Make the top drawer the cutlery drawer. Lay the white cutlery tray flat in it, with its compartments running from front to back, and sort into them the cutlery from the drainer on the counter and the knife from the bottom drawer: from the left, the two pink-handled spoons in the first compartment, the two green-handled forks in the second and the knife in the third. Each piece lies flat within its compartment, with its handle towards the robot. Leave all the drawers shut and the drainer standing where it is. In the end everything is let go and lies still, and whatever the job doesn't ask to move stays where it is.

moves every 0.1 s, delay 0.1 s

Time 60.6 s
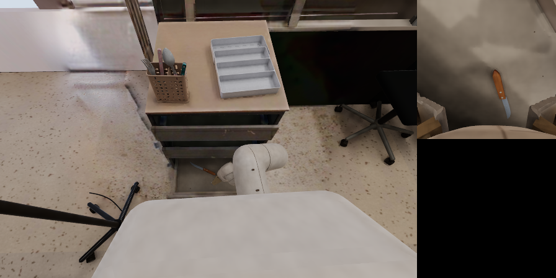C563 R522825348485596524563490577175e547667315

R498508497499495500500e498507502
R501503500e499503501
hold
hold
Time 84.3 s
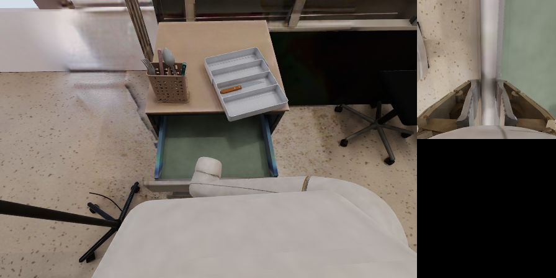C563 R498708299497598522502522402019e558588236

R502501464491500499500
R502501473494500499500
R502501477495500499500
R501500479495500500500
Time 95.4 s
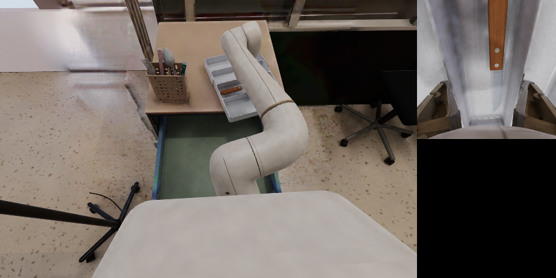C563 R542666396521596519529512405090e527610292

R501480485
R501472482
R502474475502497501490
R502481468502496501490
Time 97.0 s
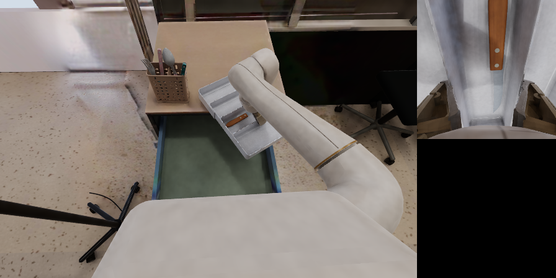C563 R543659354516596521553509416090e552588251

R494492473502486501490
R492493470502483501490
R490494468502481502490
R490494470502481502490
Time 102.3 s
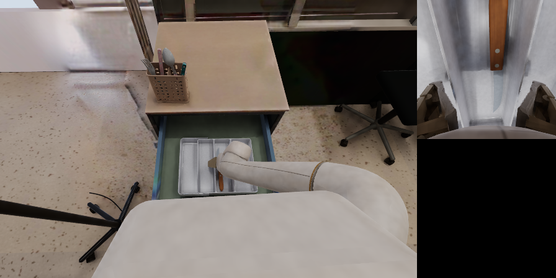C563 R518715325489596524599511502115e559588244

R498465502502500501500
R490460507507499500460
R484458511511499499460
R480459512512498499460
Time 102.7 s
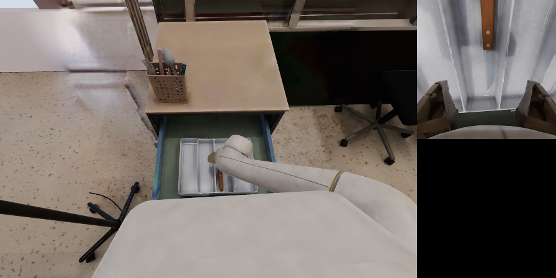C563 R514700328490594532599509504083e565589237

R480462512512497499465
R488478507507498499477
R496493502502499500491
hold
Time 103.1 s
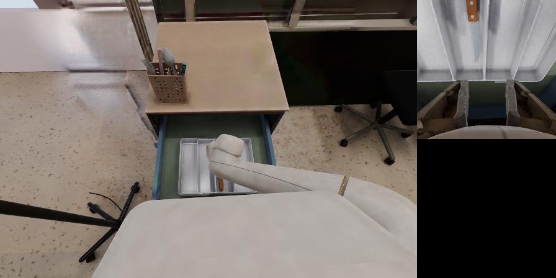C563 R509690331490590542599508507049e568590234

hold
R499499501501500499500e499500500
R496495506503498497500e496498502
R491489513506496494500e491496505
R486484519509494492500e486495508
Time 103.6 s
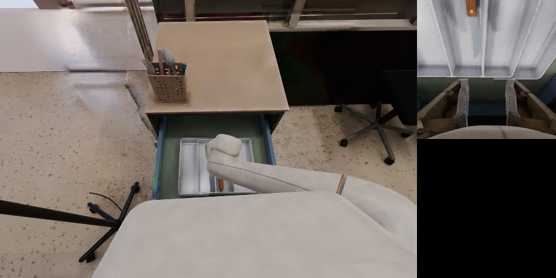C563 R508688333491589545599505510049e567590235

R480480523511492490500e482494511
R473476527512491489500e479495515
R465473529514490489500e477496519
R458471530515489490500e477498522
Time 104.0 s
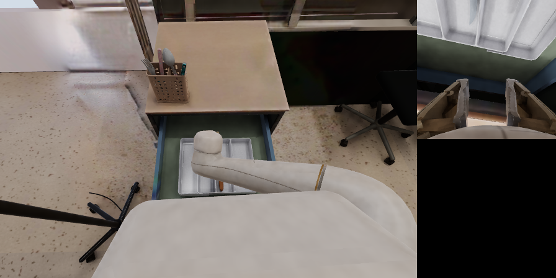C563 R495676345497579562596485523049e558588241

R452469530516490492500e477501525
R446467530517490494500e477503528
R440466527518490496500e477507530
R438463525518491498500e480511532
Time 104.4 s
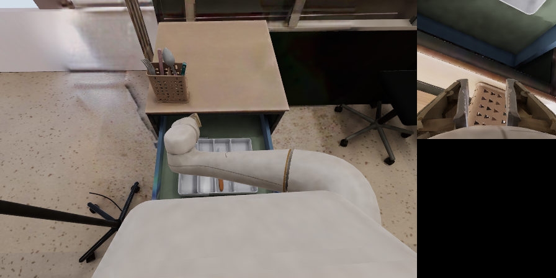C563 R478663356495563578591471529049e551588250

R441462523517493501500e484517533
R459468524514497505500e492521534
R471470524513500507500e495520531
R475466521512501508500e495519528
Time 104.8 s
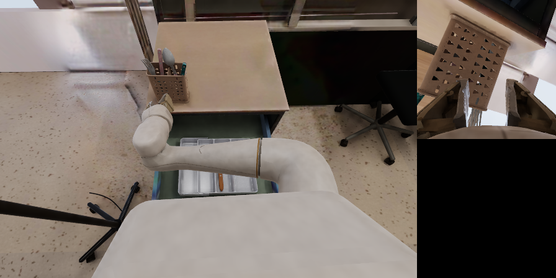C563 R453642366485537592590466529049e544594263

R481467519511501509500e497520526
R490469519510502509500e500519522
R498474517507504509500e501517519
R502479514506504508500e501515515
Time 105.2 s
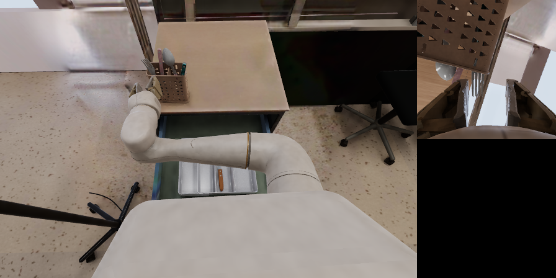C563 R446627372483520597594474522049e543601272

R504486511504503506500e502512511
R505494508502502504500e502507507
R504498504e501503503
R502501502
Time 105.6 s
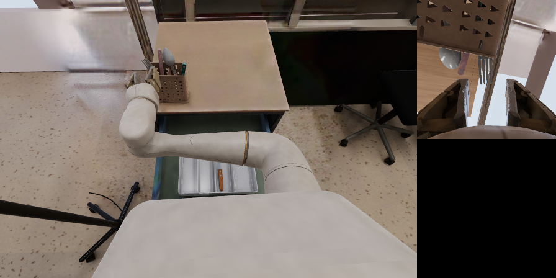C563 R447623375485515598596479518049e543604275

R502501501
R502501501
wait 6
R499501509500503499500
R498501517500505499500
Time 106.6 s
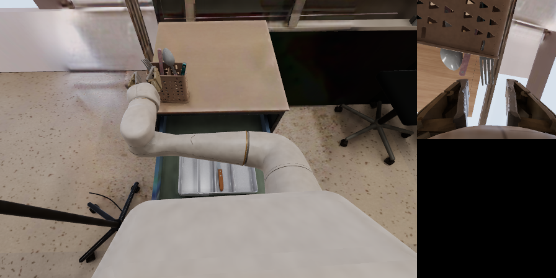C563 R448623377487515598596479516049e542605277

R495502521499505500500
R495501519499505501500
R496501515500504500500
R496502512
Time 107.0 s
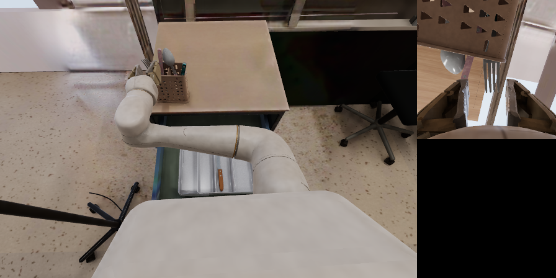C563 R447623384494515599597479509049e537608282

R497501510
R498501509500501500500
R498501506
R498501504
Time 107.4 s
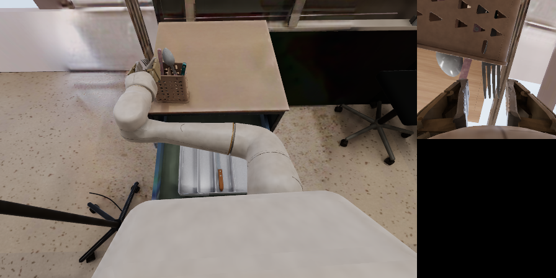C563 R447624387495515599597479508049e535609284

R499500505
R499500506
R498501506
R498501505
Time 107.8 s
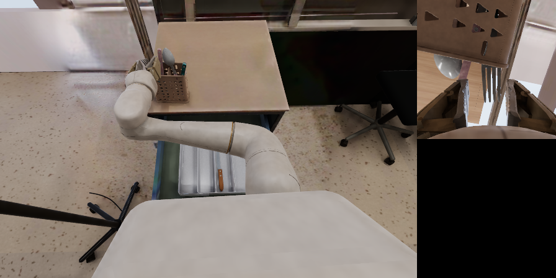C563 R447624389496515599597479508049e534610285

R498501503500500500460
R499500501500500500460
R499500500500500500465
R499500500500500500479
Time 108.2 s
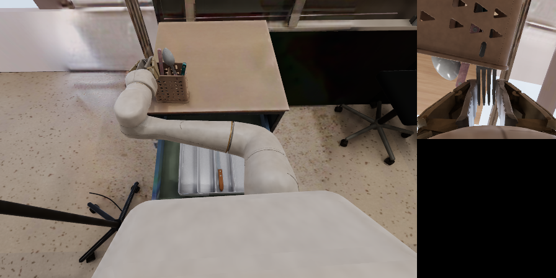C563 R447624390495516599597479508022e534610286

R499499500500500500479
R499499500500500500479
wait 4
R499491500
R499481500500498500490
R498468499
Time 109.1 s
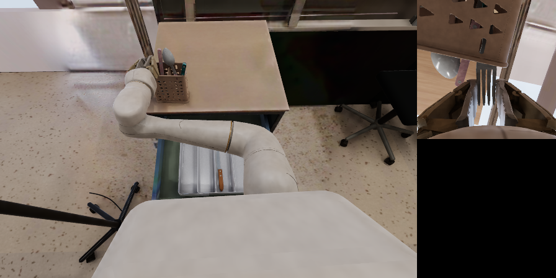C563 R446621390494516599597478509022e534609285

R499461499500497501490
R496452499500496501490
R497446499500496501490
R496443498499495501490
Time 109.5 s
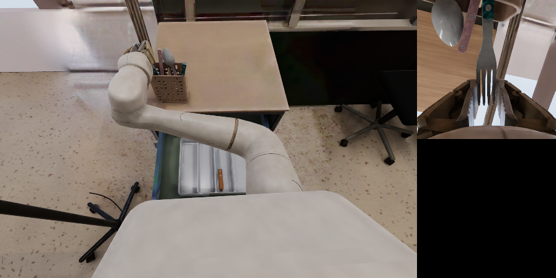C563 R445604390490517598597478514022e533606282

R495443498499495501490
R496444492498495501490
R495448485496495501490
R498463474493498501490
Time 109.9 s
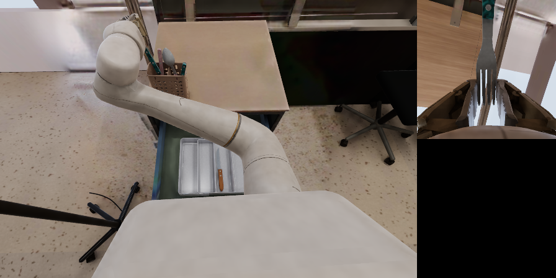C563 R444585389484521596595478521022e532603279

R499480467492499501490
R497488467492499501490
R500490477495499501490
R498492481496499500490
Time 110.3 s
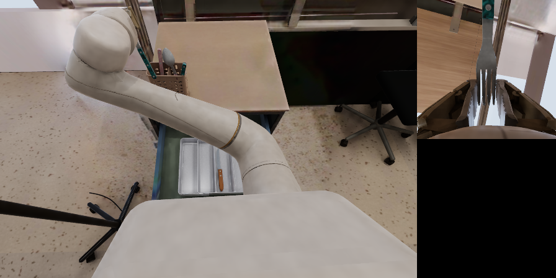C563 R444577377482532593595482524022e530599275

R500495483496500500490
R498494484496500501490
R499495486497499500490
R498496489498499500490
